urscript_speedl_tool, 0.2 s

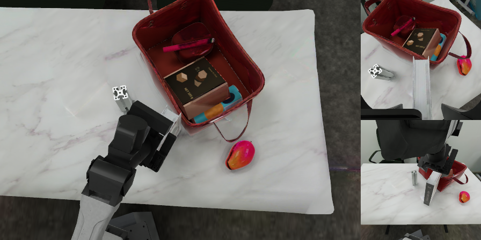R -83 948 160, 33 78 53, 85 1 -53, 72. Camera 1207, 0 97 23, 100 0 0

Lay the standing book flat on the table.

speedl(in_tool([0.003, 0.001, -0.003, -0.02, 0.01, 0.00]), a=5)
rq_move(6)
